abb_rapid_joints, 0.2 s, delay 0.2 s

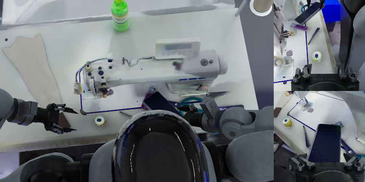R joints 18 8 -118 139 70 -9 16, 192 -115 71, 28 56 -78, 62 -72 -30, 93. L joints 130 -18 -64 -120 -20 -2 66, 201 231 112, -9 -66 -75, -99 14 0, 58. Camera -5 31 1259, 25 -3 -97, -10 -99 0
T_ROB_R: MoveAbsJ [17.7,8.2,-117.8,138.9,70.4,-9.3,16.2], vmax, fine, tool0;
T_ROB_R: g_MoveTo 92.7;
T_ROB_L: MoveAbsJ [129.6,-18.3,-64.1,-120.1,-19.7,-2.0,66.3], vmax, fine, tool0;
T_ROB_L: g_MoveTo 58.2;

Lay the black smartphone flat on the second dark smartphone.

T_ROB_R: MoveAbsJ [19.8,1.2,-118.9,137.3,61.9,-13.4,7.1], vmax, fine, tool0;
T_ROB_R: g_MoveTo 53.6;
T_ROB_L: g_MoveTo 58.4;
